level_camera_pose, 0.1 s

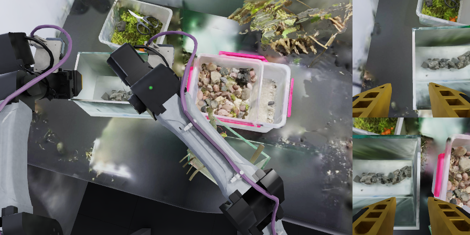R -73 686 272, 3 90 44, 100 0 -7, 41. L -314 670 289, 3 88 47, 100 0 -7, 46. Camera 863, -6 96 27, 100 6 0
R482671318503590544600500493041 L422668322503588547600500493046

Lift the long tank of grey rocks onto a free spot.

R483668317504589546600499493040 L422668322504589545600500493045
